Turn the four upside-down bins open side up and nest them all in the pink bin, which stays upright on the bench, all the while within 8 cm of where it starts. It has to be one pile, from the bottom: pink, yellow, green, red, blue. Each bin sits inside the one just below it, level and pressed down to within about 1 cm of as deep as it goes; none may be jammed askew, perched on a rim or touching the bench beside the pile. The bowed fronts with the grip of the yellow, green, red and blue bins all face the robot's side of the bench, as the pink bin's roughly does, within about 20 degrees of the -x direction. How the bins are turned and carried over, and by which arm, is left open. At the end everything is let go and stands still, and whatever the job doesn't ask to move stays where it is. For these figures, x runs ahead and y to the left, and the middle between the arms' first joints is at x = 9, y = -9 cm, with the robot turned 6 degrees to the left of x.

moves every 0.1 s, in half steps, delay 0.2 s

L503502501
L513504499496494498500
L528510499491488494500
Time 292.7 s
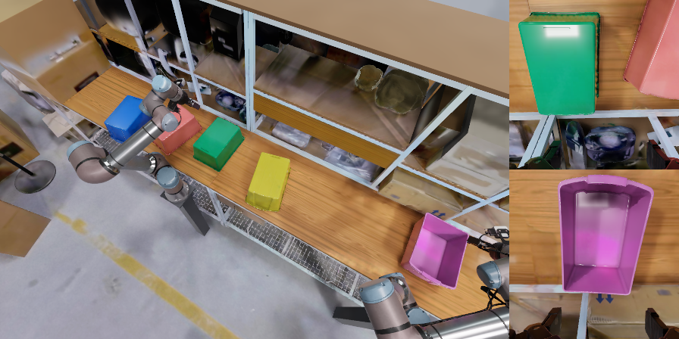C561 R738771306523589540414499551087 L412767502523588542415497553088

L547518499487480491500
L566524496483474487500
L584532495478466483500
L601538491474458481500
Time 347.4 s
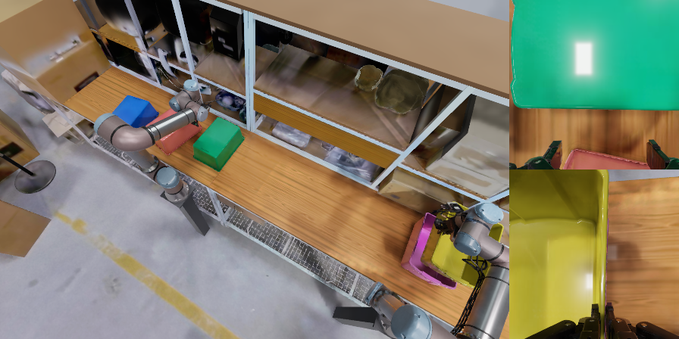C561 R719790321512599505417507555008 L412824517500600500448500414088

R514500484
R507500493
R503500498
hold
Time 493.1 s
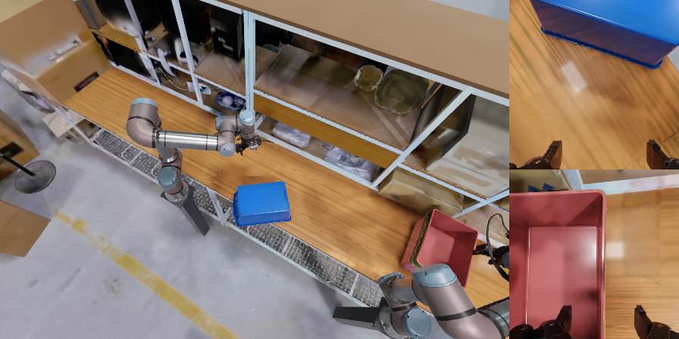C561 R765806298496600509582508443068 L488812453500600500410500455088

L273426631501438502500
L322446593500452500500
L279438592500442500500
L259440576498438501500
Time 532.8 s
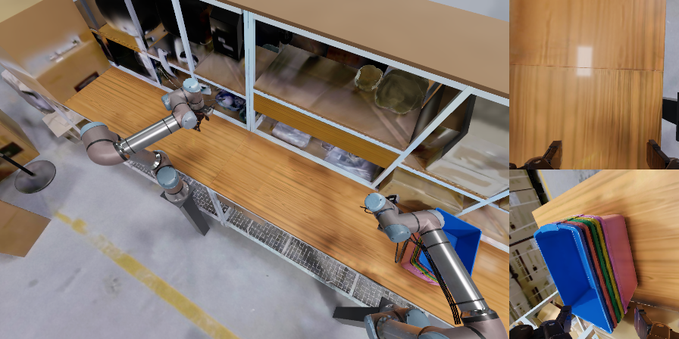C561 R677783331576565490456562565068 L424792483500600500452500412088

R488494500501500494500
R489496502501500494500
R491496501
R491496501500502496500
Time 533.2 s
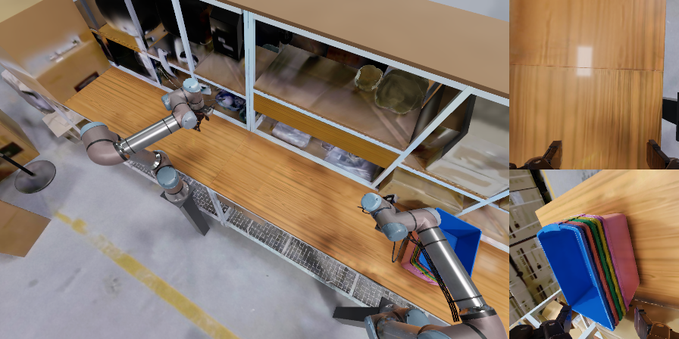C561 R676782332577563490458563565068 L424792483500600500452500412088

R491496501
R493496500500502496500
R493496500
R493496500500500496500
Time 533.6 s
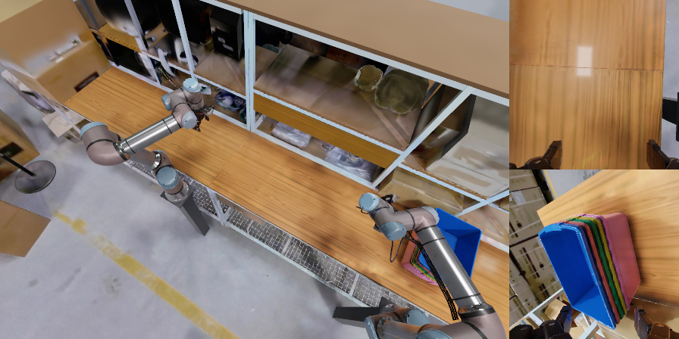C561 R675782332578561489459564565068 L424792483500600500452500412088

R493496500
R491496501500500496500
R491498501
R491498501501500494500
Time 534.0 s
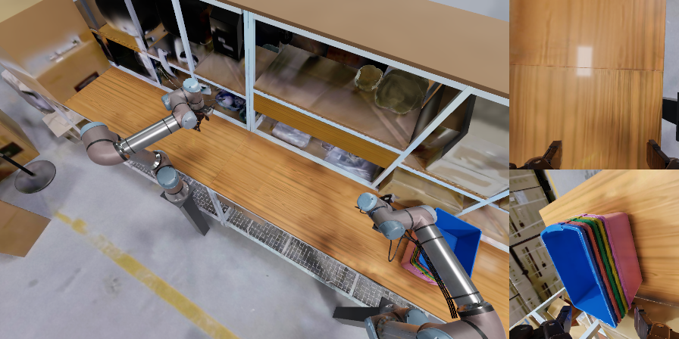C561 R674781332579560489461565565068 L424792483500600500452500412088

R493498500
R496498500
hold
hold
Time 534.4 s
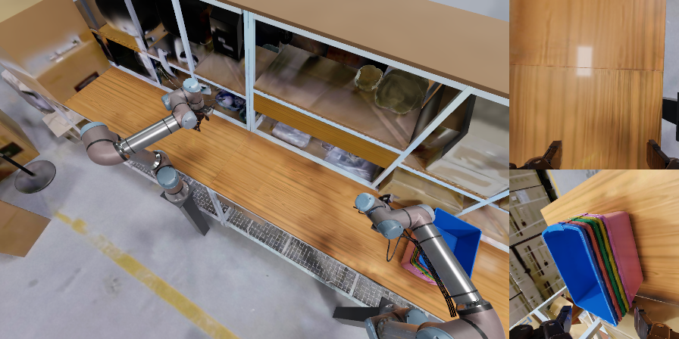C561 R673781332580558489462565566068 L424792483500600500452500412088

hold
hold
hold
hold
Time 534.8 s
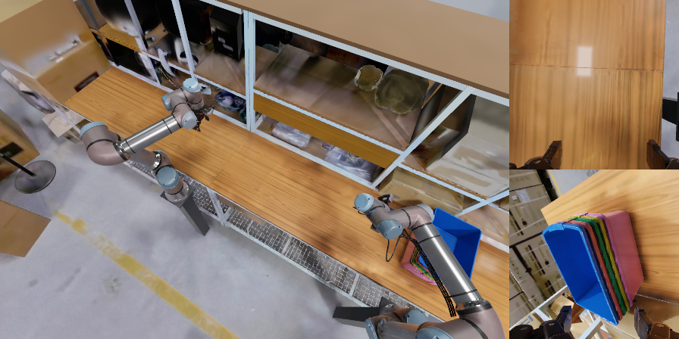C561 R673781332581558489462565566068 L424792483500600500452500412088

hold
hold
hold
hold
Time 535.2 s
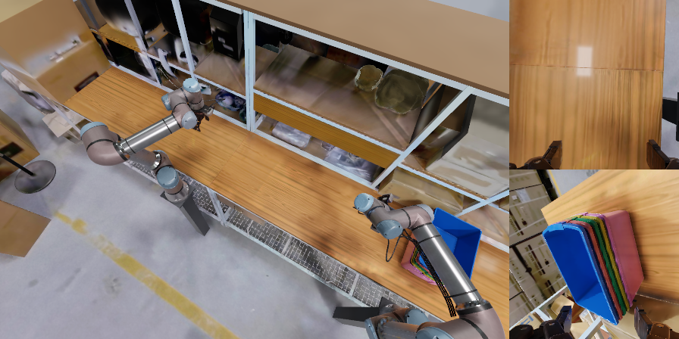C561 R673781332581558489462565566068 L424792483500600500452500412088

hold
hold
hold
hold
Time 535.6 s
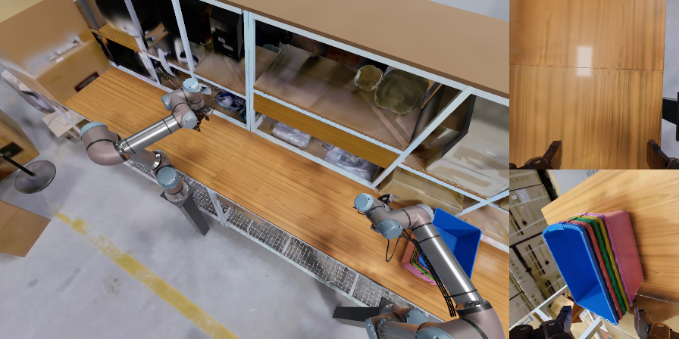C561 R673781332581558489462565566068 L424792483500600500452500412088

done
